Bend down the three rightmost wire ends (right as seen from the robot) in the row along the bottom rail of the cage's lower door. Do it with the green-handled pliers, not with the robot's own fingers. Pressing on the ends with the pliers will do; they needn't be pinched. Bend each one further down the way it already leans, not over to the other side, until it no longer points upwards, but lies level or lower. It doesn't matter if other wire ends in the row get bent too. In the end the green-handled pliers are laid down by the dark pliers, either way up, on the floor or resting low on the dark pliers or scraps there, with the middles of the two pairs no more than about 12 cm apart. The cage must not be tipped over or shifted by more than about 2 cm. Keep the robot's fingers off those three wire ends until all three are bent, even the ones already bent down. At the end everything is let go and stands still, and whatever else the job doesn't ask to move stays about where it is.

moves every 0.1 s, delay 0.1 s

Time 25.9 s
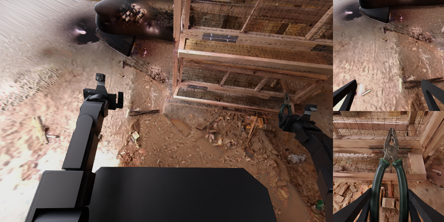C560 R644655336513552584599501484054e612589235 L438631350493556583599515499099e431605233

R507500507
R507500506
R506499503
R505498501
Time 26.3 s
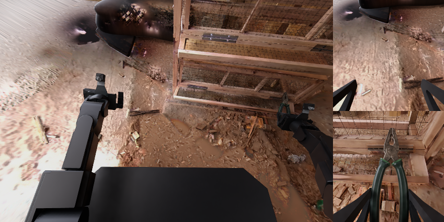C560 R644657339513552584599501484054e612589239 L438631350493556583599515499099e431605233

R504496501
R504496501
R504496501
R504496501
R504496501
R502497501
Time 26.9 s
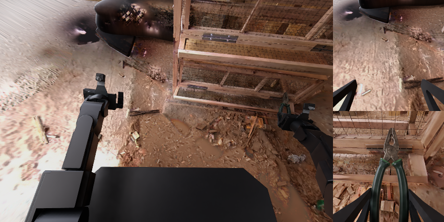C560 R645657338513553584599501484054e612588240 L438631350493556583599515499099e431605233

R501498501
R500499501
R500499501
hold
hold
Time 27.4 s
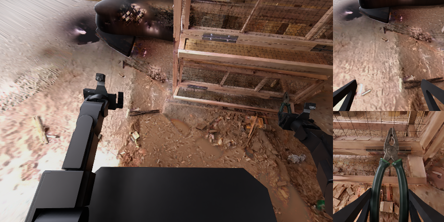C560 R645656339513552584599501484054e612588240 L438631350493556583599515499099e431605233

hold
R500502498498500500490
R500505496496500501490
R499504497496500501490
R500504496496500500490
R498506496495500500490
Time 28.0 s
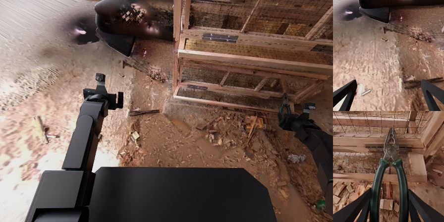C560 R645657338512555582599500485054e613588240 L438631350493556583599515499099e431605233

R498507495495500501490
R498507495496500501490
R498506496
R498505496
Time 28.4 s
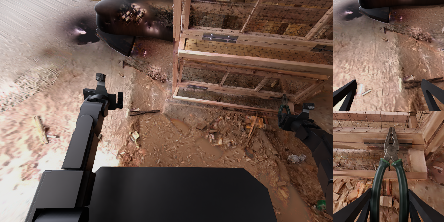C560 R645658337512558580599500485054e613588240 L438631350493556583599515499099e431605233

R497505497
R498505496
R498505496
R498505496
R498505497
R497504497
R497504497
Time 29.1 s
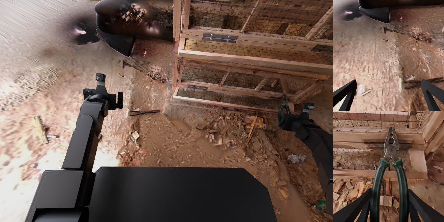C560 R645658337512559580599500485054e613588240 L438631350493556583599515499099e431605233

R497503497
R499503498
R499502499
R499502498
R500502497
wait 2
R501496503503500500490
R501491506507500499490
R502490506507500499490
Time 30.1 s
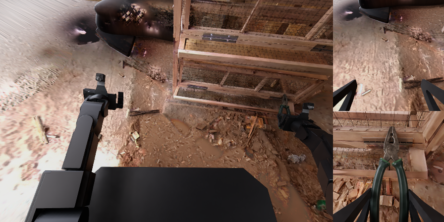C560 R645659337513558580599500484054e613588240 L438631350493556583599515499099e431605233

R501487508507500499490
R505489506505500499490
R509491504503500499490
R511493502
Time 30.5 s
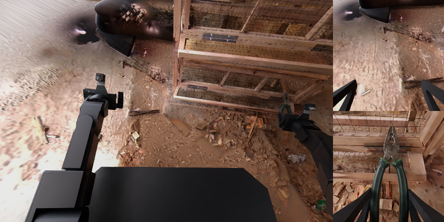C560 R645658338513554583599501484054e613588240 L438631350493556583599515499099e431605233

R512490505
R514485508504500498490
R513483510504500499490
R514486508503500499490
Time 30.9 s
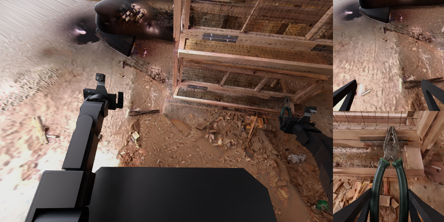C560 R647659336512555583599501484054e614587241 L438631350493556583599515499099e431605233

R514487508503501499490
R511487508503501498490
R507486509503500498490
R506486509503500498490
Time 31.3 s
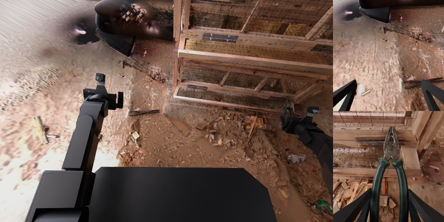C560 R649660335512555583599502484054e615585243 L438631350493556583599515499099e431605233

R506486509503500498490
R506486509504500498490
R506486509504500498490
R506486509503500499490
R505488508
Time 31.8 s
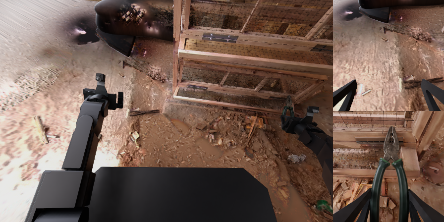C560 R649659336512554583599501485054e615585243 L438631350493556583599515499099e431605233

R505489506
R504492504
R501497501
R496504499
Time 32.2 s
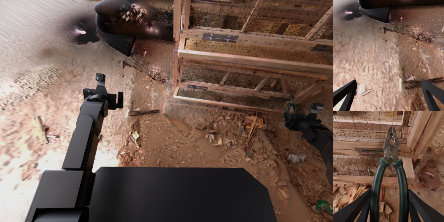C560 R652655338513552584599499485054e616584243 L438631350493556583599515499099e431605233

R495505498
R496505498
R497504497
R498504498
R498503498
R500502498
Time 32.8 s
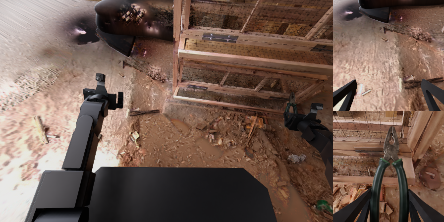C560 R651656338513552584599500485054e616584243 L438631350493556583599515499099e431605233

hold
hold
R500504497497500500490
R499507495495500501490
R499505496497500501490
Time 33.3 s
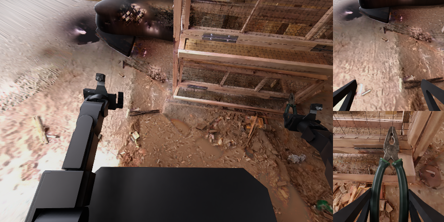C560 R651657337513555583599500484054e616584243 L438631350493556583599515499099e431605233

R499505496497500500490
R499507494495500500490
R498507494495500501490
R498507494496500501490
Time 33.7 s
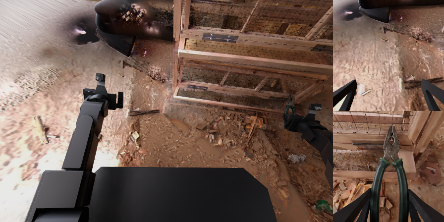C560 R651658336513558580599500484054e616584243 L438631350493556583599515499099e431605233

R498507494496499501490
R498506495496499501490
R499505496
R499504497
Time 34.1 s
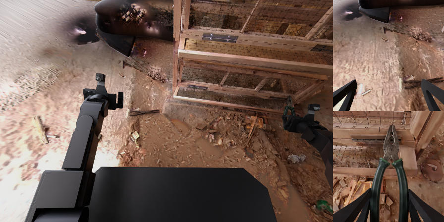C560 R651659336512560579599500485054e616584243 L438631350493556583599515499099e431605233

R499504497
R499503497
R499504497
R499503497
R500502498
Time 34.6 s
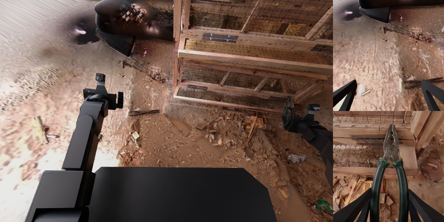C560 R651659336512561578599500485054e616584243 L438631350493556583599515499099e431605233

R500502498
R500502498
hold
hold
hold
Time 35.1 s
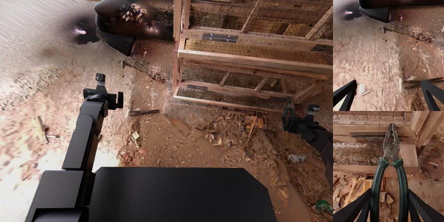C560 R651660335512562578599500485054e616584243 L438631350493556583599515499099e431605233

hold
R500494504504500499490
R501489508508500498490
R501487509509500498490
R501487508508500499490
R505491505505500499490
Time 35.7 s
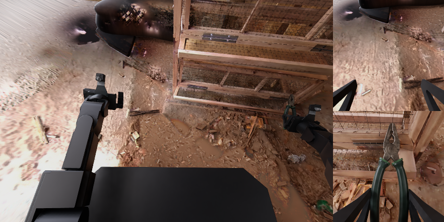C560 R651658337513555582599500485054e616584243 L438631350493556583599515499099e431605233

R508495502
R509497501
R511493503
R513489505
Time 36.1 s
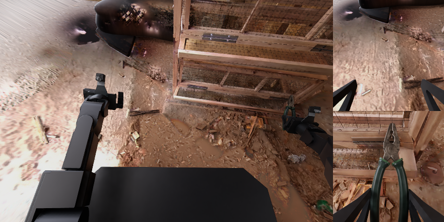C560 R651659336512555583599501485054e616583245 L438631350493556583599515499099e431605233

R514489506503500499490
R514491505
R512492503
R509493501
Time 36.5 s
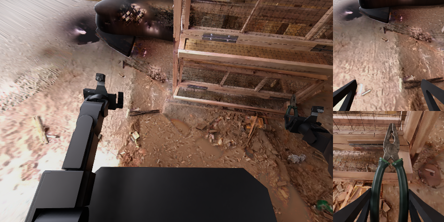C560 R654659336512553584599501485054e618581249 L438631350493556583599515499099e431605233

R505493502
R505493503
R505492503
R505492503
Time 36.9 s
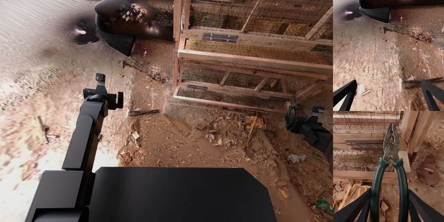C560 R655659336512554583599501485054e618580249 L438631350493556583599515499099e431605233

R504492504
R503493504
R501495504
R500496503
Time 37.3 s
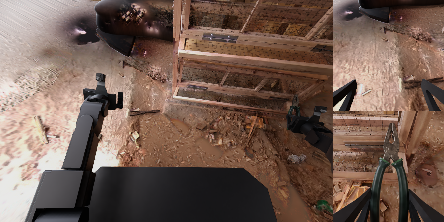C560 R656658336513553584599501485054e618580249 L438631350493556583599515499099e431605233

R500497503
R500498502
hold
hold
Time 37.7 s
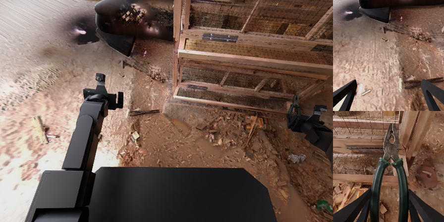C560 R656657337513552584599500485054e618580249 L438631350493556583599515499099e431605233

hold
hold
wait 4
R502499503
R503499505
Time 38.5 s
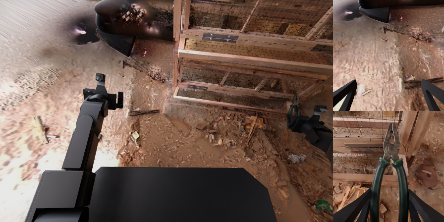C560 R656657337513552584599501485054e618579250 L438631350493556583599515499099e431605233

R504499505
R502501500
R501503497e499501498
R500502498
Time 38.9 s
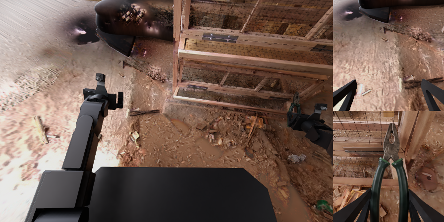C560 R657657338512553584599500486054e619577254 L438631350493556583599515499099e431605233

R500498502502503502490
R498498503
R495500502
R497501499
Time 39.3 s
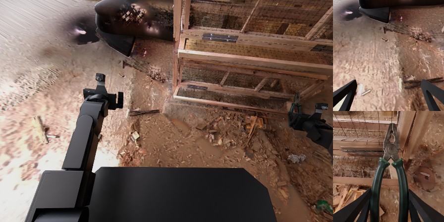C560 R658656339513553584599499485054e619577254 L438631350493556583599515499099e431605233

R498502498
Re501498501
hold
R498503498498498499490
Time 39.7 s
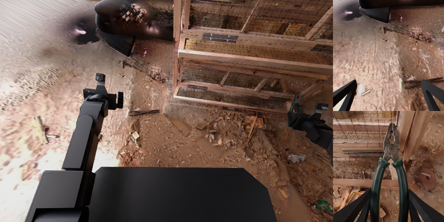C560 R657656339513552585599501484054e619578254 L438631350493556583599515499099e431605233

hold
hold
R502500499
R501501499
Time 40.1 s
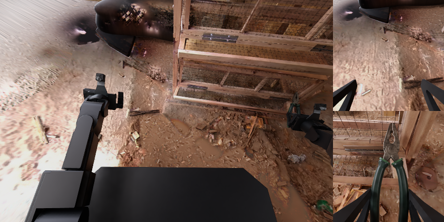C560 R656657338512553584599500485054e619577254 L438631350493556583599515499099e431605233

R501499500
R502496502
R501495503
R502498501
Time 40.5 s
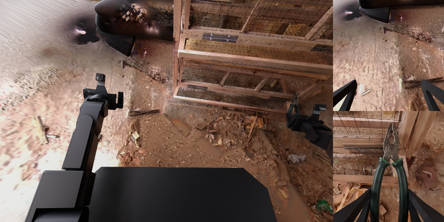C560 R656658338512553584599501485054e619577254 L438631350493556583599515499099e431605233

R502498500
R502499500e500500498
R502499499
R501498500
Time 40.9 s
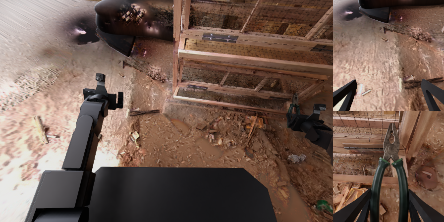C560 R657657338512553584599500486054e619577254 L438631350493556583599515499099e431605233

hold
R499501499
hold
R499501498
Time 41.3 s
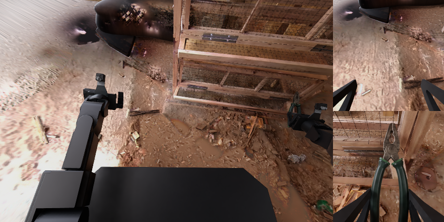C560 R657657339513552584599501485054e619577254 L438631350493556583599515499099e431605233

R499502498
hold
R498502500
R498503499
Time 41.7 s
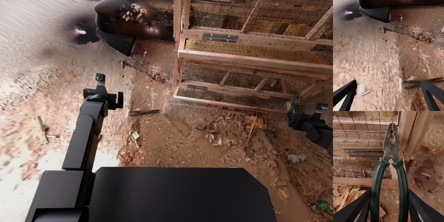C560 R657656339513552585599501485054e619578254 L438631350493556583599515499099e431605233

R499502499
R499499502
R499498503
R500498504
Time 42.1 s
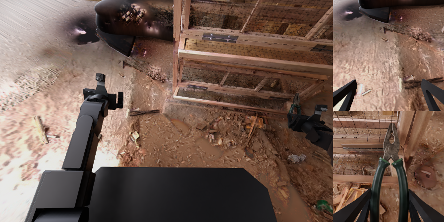C560 R657657338513553584599501484054e619577255 L438631350493556583599515499099e431605233

R502498505
R502499503
R503500500
R503499499
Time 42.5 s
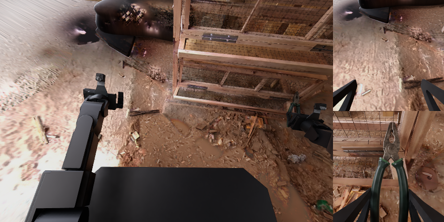C560 R657657339513552584599501484054e619575259 L438631350493556583599515499099e431605233

R503498500
R504498500
R504498500
R504497500
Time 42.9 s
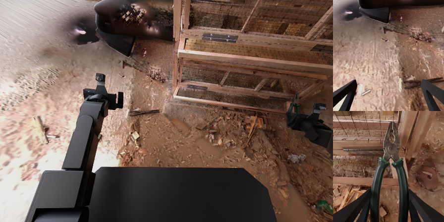C560 R657658339512553584599501484054e619574259 L438631350493556583599515499099e431605233

R503498500
R502499500
hold
hold
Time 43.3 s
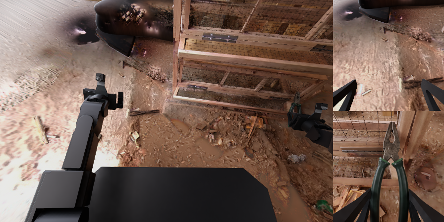C560 R657657339513553584599501485054e619574259 L438631350493556583599515499099e431605233

hold
hold
R499501500
hold
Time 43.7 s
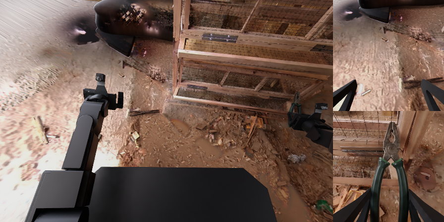C560 R658657339513553584599500485054e619574258 L438631350493556583599515499099e431605233

R499502500
R497502500e497511487
R495501501e496515483
R501495505505507504490e497511487
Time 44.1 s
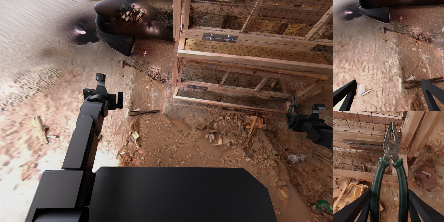C560 R657658338511555583599500487055e619576257 L438631350493556583599515499099e431605233

R497498503500497496490
R501497502
hold
hold
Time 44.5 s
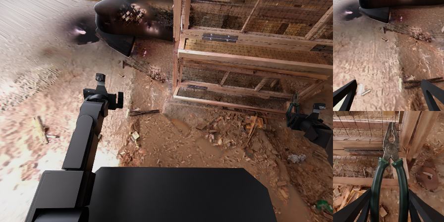C560 R656657339513553584599501485054e618578254 L438631350493556583599515499099e431605233

hold
R501504497497500500490
R500507495495500500490
R500507495495500500490
R500505496496500500490
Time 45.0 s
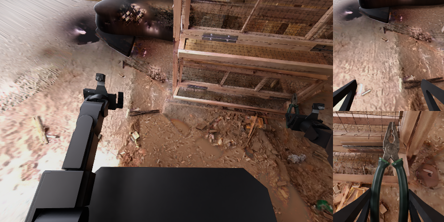C560 R656659339512556582599500485054e618578254 L438631350493556583599515499099e431605233

R499508493495500501490
R499508494496500501490
R499509493495500501490
R499512490493501502490
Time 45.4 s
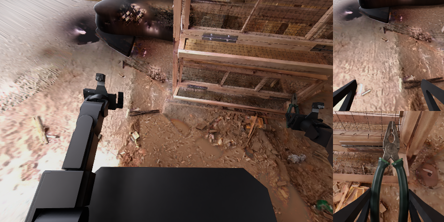C560 R656659339512558580599500485054e618578254 L438631350493556583599515499099e431605233

R499510491495501501490
R499507493497500501490
R498505496
R499506494
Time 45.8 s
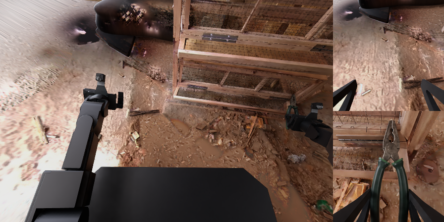C560 R656660337512562578599500485054e618578254 L438631350493556583599515499099e431605233

R500506495
R500507494
R500504496e500501499
R500502497e499504495
hold
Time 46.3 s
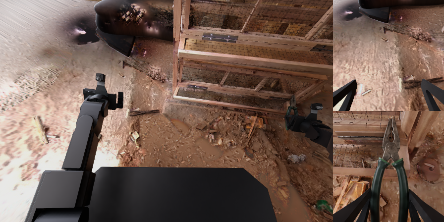C560 R656661337511563577599500486055e618577255 L438631350493556583599515499099e431605233

R498502499
hold
R499502499
hold
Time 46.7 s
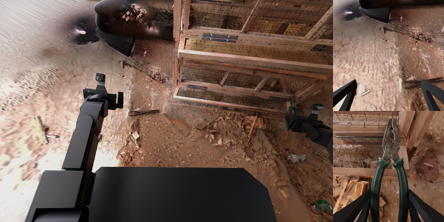C560 R656661336512563577599500485054e618578255 L438631350493556583599515499099e431605233

hold
R499499502
R499498502
R501492506505500499490
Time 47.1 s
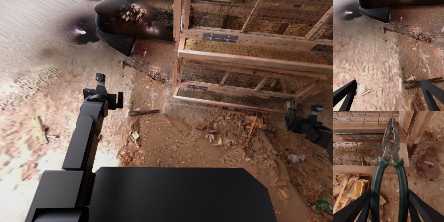C560 R656662335512563576599501485054e618578255 L438631350493556583599515499099e431605233

R501486512510500498490
R501488509509501499490
R501491505507501499490
R494491502505500499490
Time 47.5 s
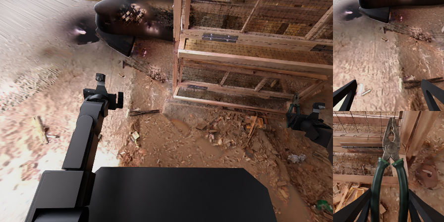C560 R656657340512554583599499486054e617580252 L438631350493556583599515499099e431605233

R487494496
R476494493
R474490496503500500490
R481485501505500499490
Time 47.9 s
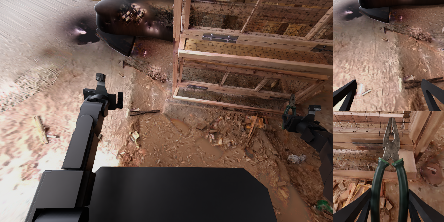C560 R650659336512556582599500485054e612587243 L438631350493556583599515499099e431605233

R487487500504500499490
R492489498
R492491498503501500490
R492497495
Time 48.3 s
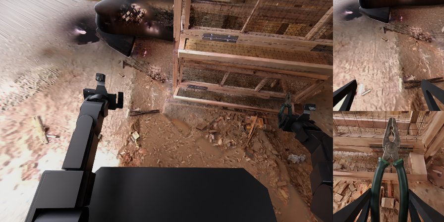C560 R643655337512553584599499486054e606593236 L438631350493556583599515499099e431605233

R492499495
R495497496
R497495497
R496496497
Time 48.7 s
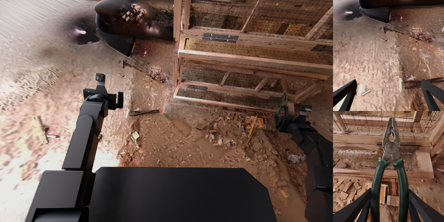C560 R639656336512553584599500486054e604595233 L438631350493556583599515499099e431605233

R496497496
R497498497
R501498497
R504497498
